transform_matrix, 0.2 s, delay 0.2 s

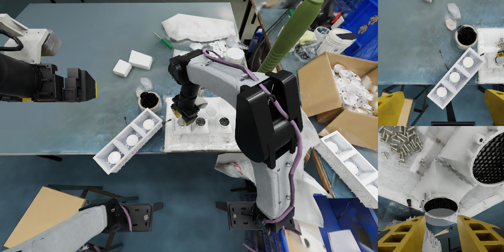R 336 28 59, -18 20 -96, -77 -64 1, 37. L 275 277 302, 46 2 -89, 2 -100 -1, 94. Camera 58 4 556, 44 -1 -90, -1 -100 0
right matrix: 0.612 -0.771 -0.179 0.336 -0.743 -0.637 0.204 0.028 -0.271 0.008 -0.962 0.059; gripper: 0.037
left matrix: 0.886 0.017 0.463 0.275 0.010 -1.000 0.018 0.277 0.463 -0.011 -0.886 0.302; gripper: 0.094

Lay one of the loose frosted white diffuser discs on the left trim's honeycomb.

right matrix: 0.612 -0.770 -0.179 0.339 -0.743 -0.637 0.205 0.025 -0.273 0.008 -0.962 0.053; gripper: 0.033
left matrix: 0.886 0.017 0.463 0.274 0.010 -1.000 0.018 0.277 0.463 -0.011 -0.886 0.302
